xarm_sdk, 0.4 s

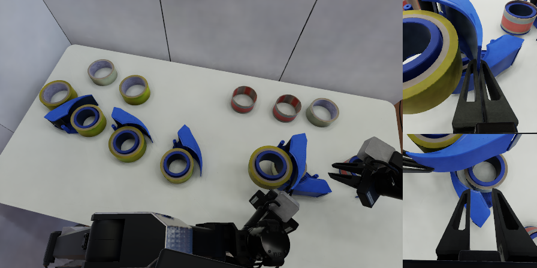R 292 -249 174, 28 63 -72, 91 -41 -1, 23. L 241 -167 111, 83 -50 -25, -51 -86 0, 4. Camera 77 8 690, 41 10 -91, 23 -97 0
right.set_servo_cartesian([292.4, -249.4, 174.2, -179.2, -43.9, 64.9])
right.set_gripper_position(205)
left.set_servo_cartesian([240.6, -167.0, 111.3, 179.8, -75.4, -30.5])
left.set_gripper_position(37)

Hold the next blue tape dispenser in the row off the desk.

right.set_servo_cartesian([264.2, -300.6, 149.8, -180.4, -45.9, 60.1])
right.set_gripper_position(512)
left.set_servo_cartesian([251.2, -115.1, 87.1, 183.4, -75.3, -19.1])
left.set_gripper_position(0)
